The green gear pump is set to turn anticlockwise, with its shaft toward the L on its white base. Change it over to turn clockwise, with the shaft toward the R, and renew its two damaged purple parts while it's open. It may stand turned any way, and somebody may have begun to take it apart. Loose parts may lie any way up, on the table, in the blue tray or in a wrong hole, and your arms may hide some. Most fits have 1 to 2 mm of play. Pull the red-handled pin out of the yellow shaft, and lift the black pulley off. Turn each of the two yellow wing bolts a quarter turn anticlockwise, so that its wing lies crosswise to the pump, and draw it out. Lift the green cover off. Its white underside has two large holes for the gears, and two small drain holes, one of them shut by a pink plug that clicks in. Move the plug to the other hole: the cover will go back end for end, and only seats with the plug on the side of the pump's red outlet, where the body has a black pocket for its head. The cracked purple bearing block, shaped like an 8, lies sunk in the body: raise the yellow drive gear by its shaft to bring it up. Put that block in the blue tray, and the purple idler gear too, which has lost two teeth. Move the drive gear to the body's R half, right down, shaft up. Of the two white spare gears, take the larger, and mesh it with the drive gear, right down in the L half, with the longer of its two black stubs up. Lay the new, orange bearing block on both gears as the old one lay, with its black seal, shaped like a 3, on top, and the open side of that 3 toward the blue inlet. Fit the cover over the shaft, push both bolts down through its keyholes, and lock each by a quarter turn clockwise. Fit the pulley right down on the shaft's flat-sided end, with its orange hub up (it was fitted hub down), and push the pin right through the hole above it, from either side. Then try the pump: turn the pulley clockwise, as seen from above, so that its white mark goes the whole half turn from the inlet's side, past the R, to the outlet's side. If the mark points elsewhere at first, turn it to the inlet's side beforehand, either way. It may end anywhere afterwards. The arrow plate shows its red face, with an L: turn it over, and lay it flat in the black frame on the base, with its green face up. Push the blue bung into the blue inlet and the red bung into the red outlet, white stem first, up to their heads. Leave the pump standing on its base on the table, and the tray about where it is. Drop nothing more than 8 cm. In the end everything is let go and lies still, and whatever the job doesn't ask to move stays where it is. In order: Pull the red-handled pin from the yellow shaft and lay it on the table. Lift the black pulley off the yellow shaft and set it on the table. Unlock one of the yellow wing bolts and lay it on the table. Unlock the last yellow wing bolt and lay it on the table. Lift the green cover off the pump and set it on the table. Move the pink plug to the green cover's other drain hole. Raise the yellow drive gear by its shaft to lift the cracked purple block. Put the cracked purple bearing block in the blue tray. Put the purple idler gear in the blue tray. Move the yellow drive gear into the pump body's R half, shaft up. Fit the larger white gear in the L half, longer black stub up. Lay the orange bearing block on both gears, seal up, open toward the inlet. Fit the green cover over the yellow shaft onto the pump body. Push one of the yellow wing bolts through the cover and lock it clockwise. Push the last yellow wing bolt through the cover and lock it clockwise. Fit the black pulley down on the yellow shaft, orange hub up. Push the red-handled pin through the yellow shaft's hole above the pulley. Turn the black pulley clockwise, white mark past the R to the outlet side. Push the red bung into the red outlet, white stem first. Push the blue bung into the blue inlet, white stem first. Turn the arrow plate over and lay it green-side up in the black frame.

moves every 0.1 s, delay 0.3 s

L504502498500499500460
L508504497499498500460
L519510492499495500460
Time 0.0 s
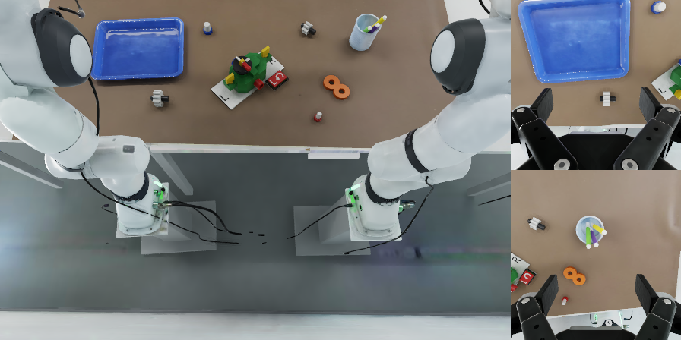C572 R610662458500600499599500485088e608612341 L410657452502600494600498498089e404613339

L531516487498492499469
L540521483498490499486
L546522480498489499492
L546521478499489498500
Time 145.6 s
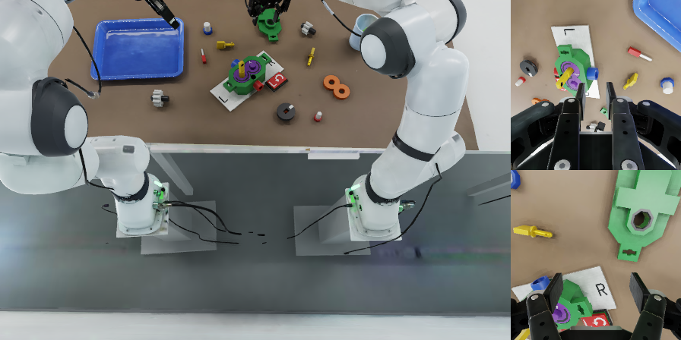C572 R512726459482598491591521536079e583628365 L445687424542591495446529579025e407612308

R495487469512494500480
R494485467512494500500
R493483467513493501500
R490481464515493501500
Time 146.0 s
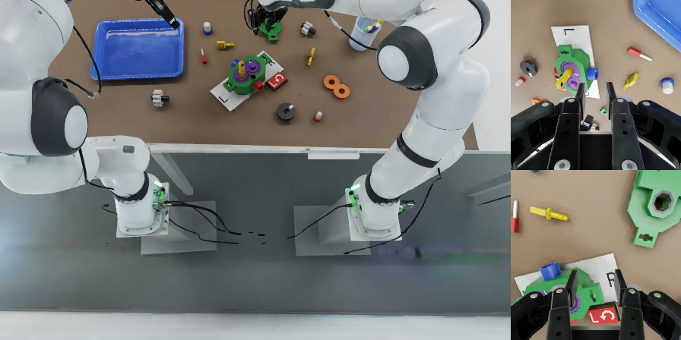C572 R509722446479598501588518544042e587620352 L445687424542591495446529579025e407612308

R492484472512494501500
R491482470513495501500
R490481469514495501500
R487479464515495502500
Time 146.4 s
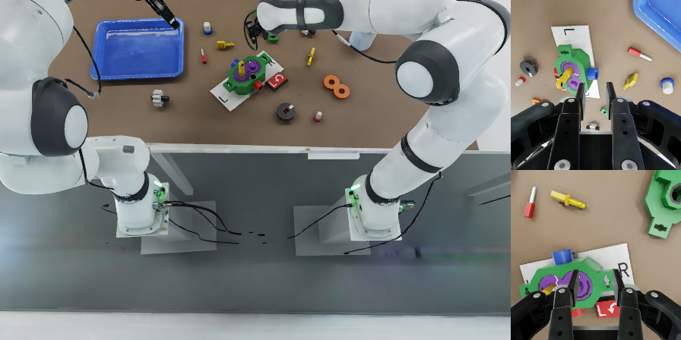C572 R506719436476597511585515551042e591614342 L445687424542591495446529579025e407612308

R489482472511496501500
R489480469512496502500
R489479472512497502500
R487479472512497503500
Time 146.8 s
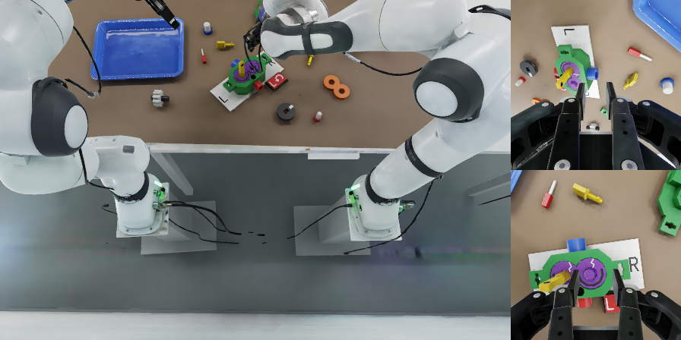C572 R504716426473594520581510558042e595611333 L445687424542591495446529579025e407612308

R487480473511497503500
R486484478510497502500
R486487484509498502500
R485490488508499502500
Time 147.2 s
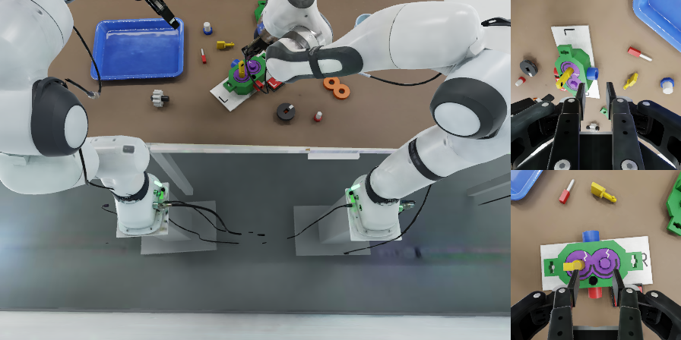C572 R502713417470591528578506563042e599610325 L445687424542591495446529579025e407612308

R485491492507499502500
R486491494506500502500
R489489498505500502500
R490491503504501501500
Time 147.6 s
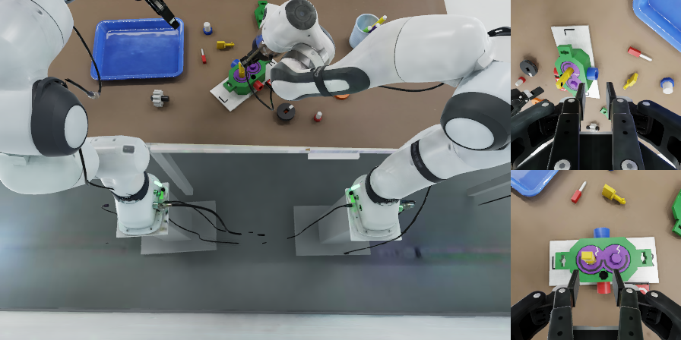C572 R500712412468589533576503565042e601610321 L445687424542591495446529579025e407612308

R490492507503501501500
R489494509503502501500
R489494509502502501500
R488494508
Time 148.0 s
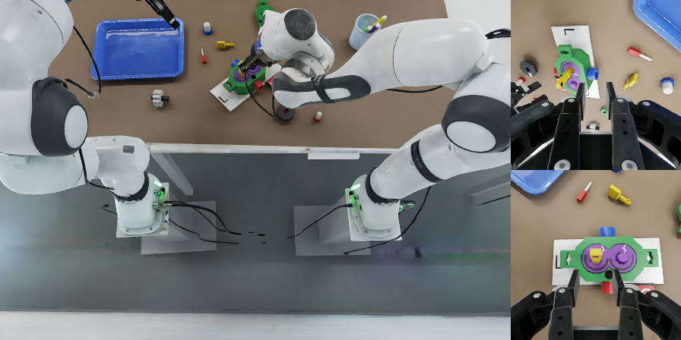C572 R499713409467588535575501566042e601610320 L445687424542591495446529579025e407612308

R487493508
R487493508
R487493508
R487493508
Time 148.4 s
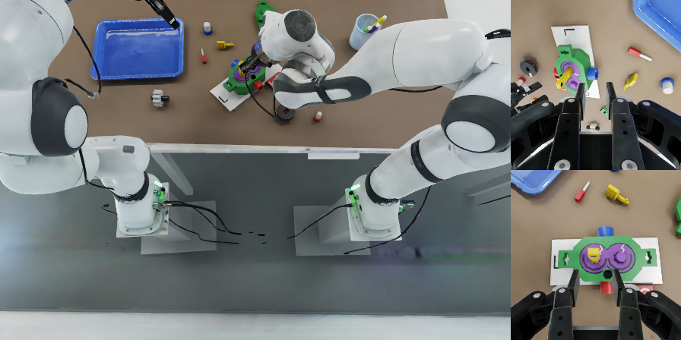C572 R499714410468588536575501566042e601610320 L445687424542591495446529579025e407612308

R487493508
R487493507
R487493507
R489495507
R490496507
R491497506
R491497506
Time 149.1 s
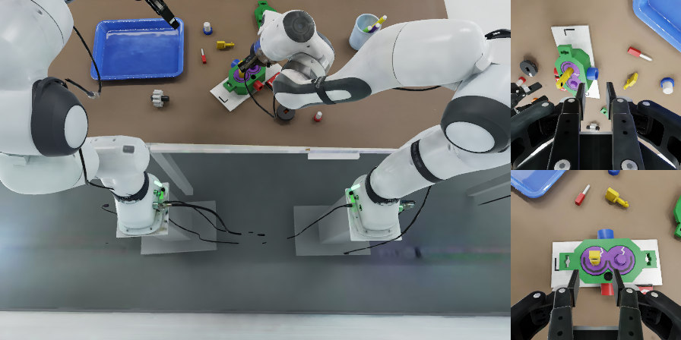C572 R498713410468587537576501565042e601610320 L445687424542591495446529579025e407612308

R491498506
R491498506
R491498506
R491497506
R491497506
R492498505
R493499504
R494499504
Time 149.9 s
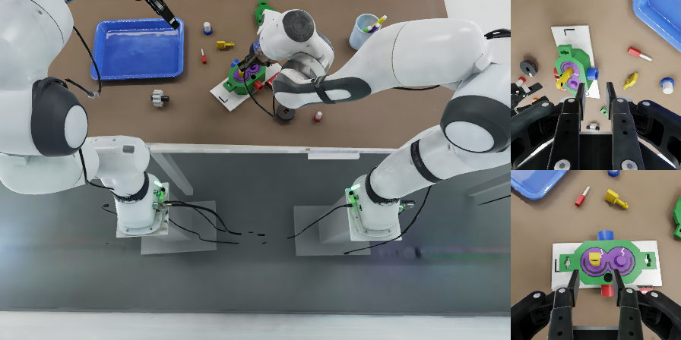C572 R498712411467587537576501565042e600610320 L445687424542591495446529579025e407612308

R495499503
R496499503
R497499502
R497499502
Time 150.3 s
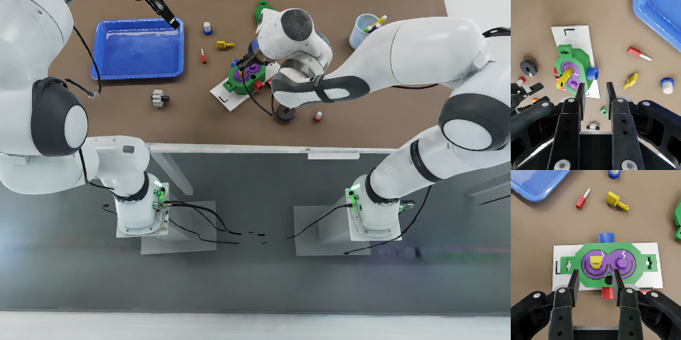C572 R497712411467587537576501565042e600610321 L445687424542591495446529579025e407612308

R497499502
R497499502
R497499502
R497499502
R497499501
R498499501
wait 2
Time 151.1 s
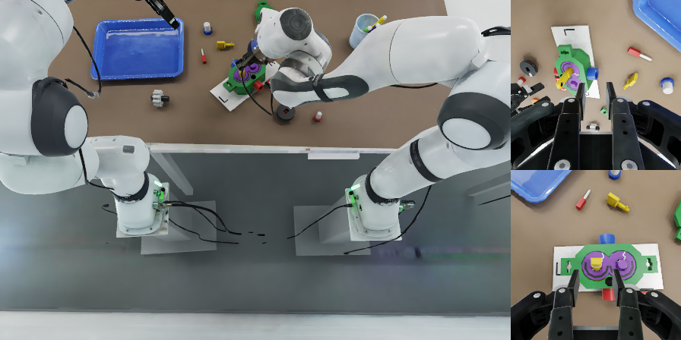C572 R496712412467587537576501565042e600610322 L445687424542591495446529579025e407612308

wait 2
R500505502
R498510504
R496515506
R493518508
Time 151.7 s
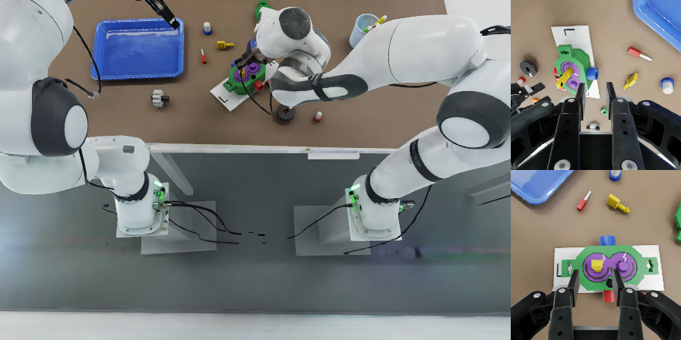C572 R496712412467587537576501565042e599610322 L445687424542591495446529579025e407612308

R492517508
R492514507
R493511506
R493508505
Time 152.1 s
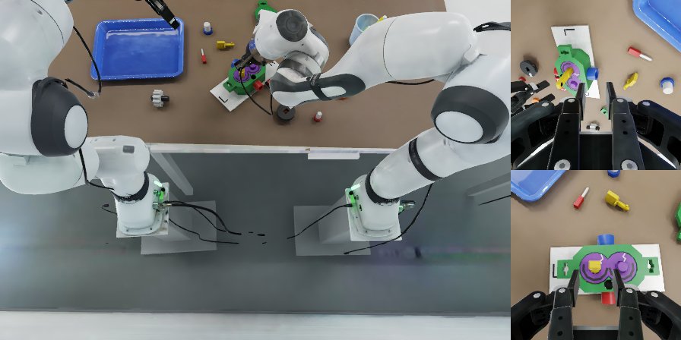C572 R495716413469587537576500565042e597610325 L445687424542591495446529579025e407612308

R494507504
R495505503
R495506503
R495506503
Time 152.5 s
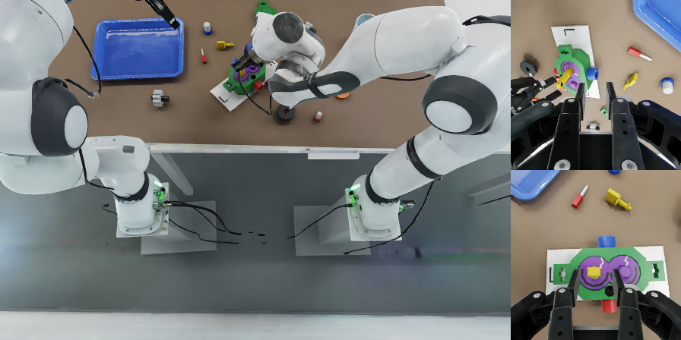C572 R494720415468587537576500565042e595611329 L445687424542591495446529579025e407612308

R495505502
R496503501
R497501501
R497500500
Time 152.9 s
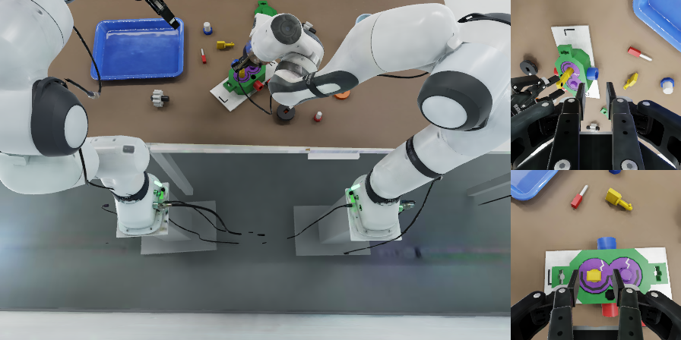C572 R493722416469587537576500565042e594611331 L445687424542591495446529579025e407612308

R498499500
R498499500
hold
hold
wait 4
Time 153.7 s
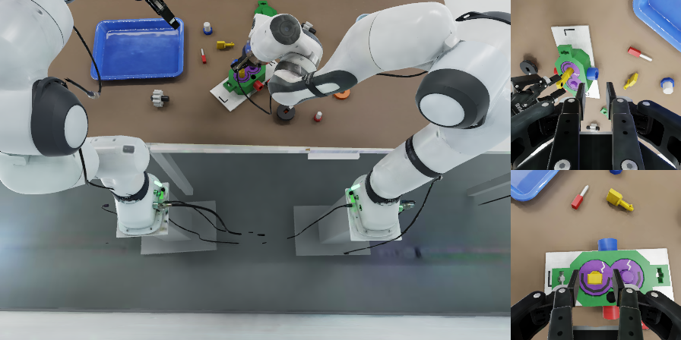C572 R493722416468587537576501565042e593612332 L445687424542591495446529579025e407612308

hold
hold
hold
hold
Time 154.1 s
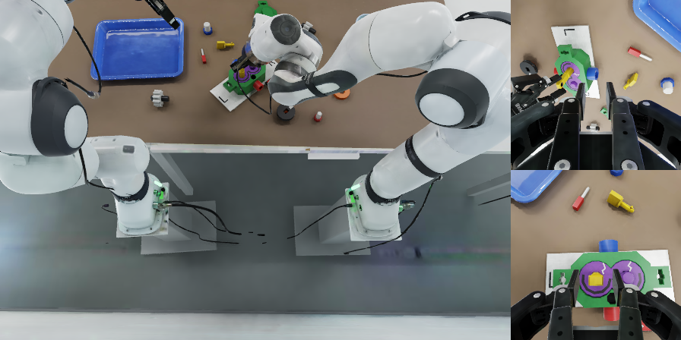C572 R492722416467587537576501565042e593612332 L445687424542591495446529579025e407612308

R501500499500499500460
R501500499500499500460
R501501499500499500460
R501501499500499500474
R502501499500499500483
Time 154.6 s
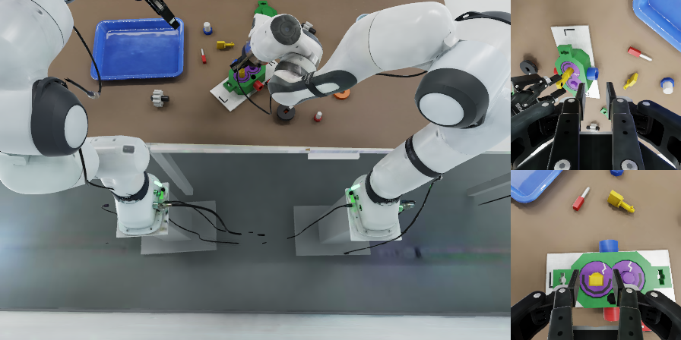C572 R492722416467587537576501565034e593612332 L445687424542591495446529579025e407612308

R502501499500499500482
R502501499500499500482
hold
hold
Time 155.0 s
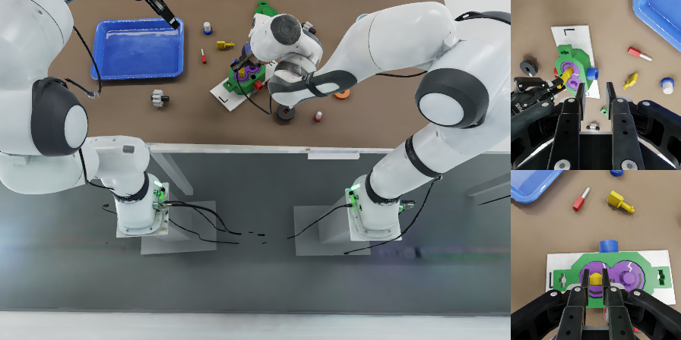C572 R492722416467587537576501565017e593612332 L445687424542591495446529579025e407612308

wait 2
R502501499
R502501499
R502501499
R502501499
